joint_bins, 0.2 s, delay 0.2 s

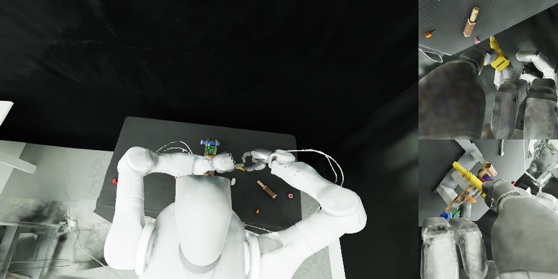R joints 135 -49 -74 98 -55 -4 22, 409 -192 218, -30 51 -80, -95 -22 21, 30, tips -43 -77 197, -39 -112 195, -21 -77 97, -3 -80 91, 17 -87 79. L joints 94 -16 -33 87 -125 -39 -18, 397 -150 211, 26 -60 -76, 36 -67 65, 16, tips -41 88 191, -40 111 192, -20 80 100, 0 82 92, 19 85 84. Camera 52 -12 1242, 43 2 -90, 10 -99 2

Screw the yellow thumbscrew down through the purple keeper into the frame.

126 136 133 138 146 126 94 52 129 126 127 129 131 127 128 128 128 128 128 128 128 128 128 140 118 126 150 138 154 118 0 128 128 128 128 128 128 128 128 128 128 128 128 128 128 128
